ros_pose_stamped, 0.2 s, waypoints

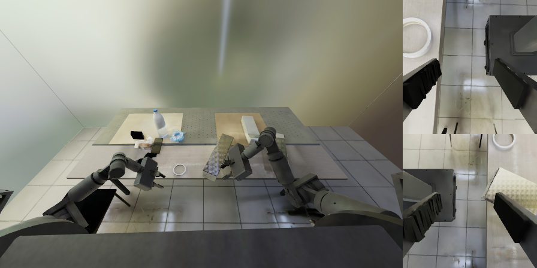R 426 -127 207, 0 50 -87, 100 0 0, 62. L 437 243 96, 0 -50 -86, -100 0 0, 62. Base. Camera 60 -2 871, 71 -1 -70, -2 -100 -1
right_pose: {position: {x: 0.4262, y: -0.1266, z: 0.2070}, orientation: {x: -0.684, y: -0.682, z: -0.182, w: 0.185}}
right_gripper: {position: 0.0620}
left_pose: {position: {x: 0.4365, y: 0.2432, z: 0.0962}, orientation: {x: 0.683, y: -0.683, z: 0.185, w: 0.184}}
left_gripper: {position: 0.0622}
base: {forward: 0.0000, left: 0.0000, turn_left: 0.000}

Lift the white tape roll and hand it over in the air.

right_pose: {position: {x: 0.4263, y: -0.1269, z: 0.2068}, orientation: {x: -0.686, y: -0.680, z: -0.183, w: 0.183}}
right_gripper: {position: 0.0607}
left_pose: {position: {x: 0.4363, y: 0.2432, z: 0.0967}, orientation: {x: 0.684, y: -0.682, z: 0.183, w: 0.183}}
left_gripper: {position: 0.0623}
base: {forward: 0.0186, left: -0.0061, turn_left: 0.000}
